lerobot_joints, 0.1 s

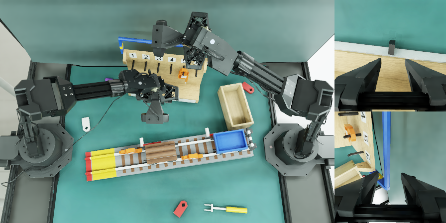R joints -21 19 -40 -31 98 -24, 263 -73 342, 51 -6 -86, 86 -10 51, 33. L joints 22 21 2 6 59 110, 184 37 91, 13 -10 -99, 4 99 -9, 35. Camera -198 26 1035, 33 -2 -94, -1 -100 1
{"right_j1.pos": -21.1, "right_j2.pos": 19.3, "right_j3.pos": -40.4, "right_j4.pos": -30.6, "right_j5.pos": 97.8, "right_j6.pos": -24.0, "right_grip.pos": 48, "left_j1.pos": 21.5, "left_j2.pos": 20.9, "left_j3.pos": 1.9, "left_j4.pos": 6.4, "left_j5.pos": 59.4, "left_j6.pos": 110.1, "left_grip.pos": 50}

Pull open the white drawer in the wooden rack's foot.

{"right_j1.pos": -21.1, "right_j2.pos": 19.3, "right_j3.pos": -40.4, "right_j4.pos": -30.6, "right_j5.pos": 97.8, "right_j6.pos": -24.0, "right_grip.pos": 49, "left_j1.pos": 20.3, "left_j2.pos": 25.3, "left_j3.pos": -2.9, "left_j4.pos": 10.4, "left_j5.pos": 63.2, "left_j6.pos": 111.9, "left_grip.pos": 47}
